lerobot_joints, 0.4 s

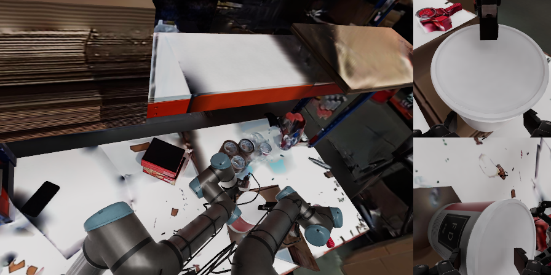R joints -160 -99 -102 -88 126 -31, 177 -600 218, 45 45 -77, 54 55 64, 73. L joints 21 -58 82 -131 -122 -119, 260 -518 183, -41 -41 -82, -71 71 0, 88. Camera 46 17 1204, 46 -40 -79, -36 -90 25
{"right_j1.pos": -159.9, "right_j2.pos": -98.7, "right_j3.pos": -102.0, "right_j4.pos": -88.2, "right_j5.pos": 125.6, "right_j6.pos": -30.9, "right_grip.pos": 83, "left_j1.pos": 20.8, "left_j2.pos": -57.6, "left_j3.pos": 82.0, "left_j4.pos": -130.7, "left_j5.pos": -121.5, "left_j6.pos": -118.8, "left_grip.pos": 100}

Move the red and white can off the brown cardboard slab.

{"right_j1.pos": -160.1, "right_j2.pos": -99.0, "right_j3.pos": -101.5, "right_j4.pos": -89.0, "right_j5.pos": 125.7, "right_j6.pos": -31.3, "right_grip.pos": 76, "left_j1.pos": 20.8, "left_j2.pos": -57.6, "left_j3.pos": 82.0, "left_j4.pos": -130.7, "left_j5.pos": -121.6, "left_j6.pos": -118.7, "left_grip.pos": 100}
